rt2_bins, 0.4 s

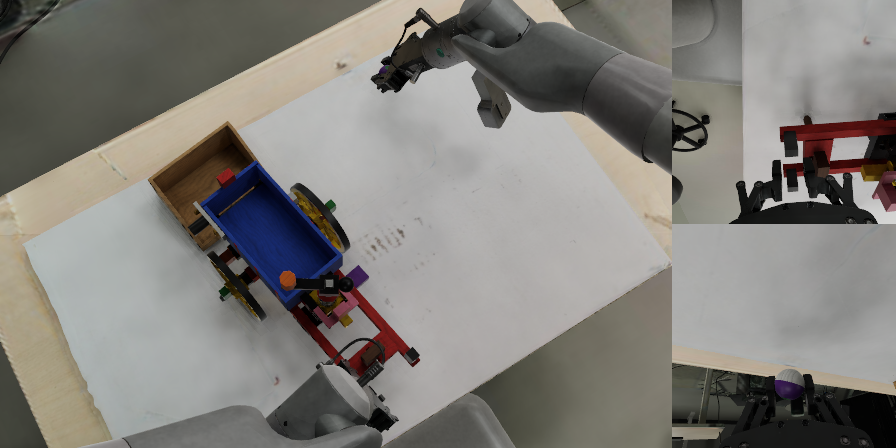R 631 -286 55, 44 26 -86, -50 86 0, 26. L 245 -13 126, 4 -27 -96, 99 17 -1, 21. Camera 189 64 1038, 27 -16 -95, -51 -86 0

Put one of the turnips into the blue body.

0 124 135 143 126 129 133 204 130 145 124 129 128 123 112
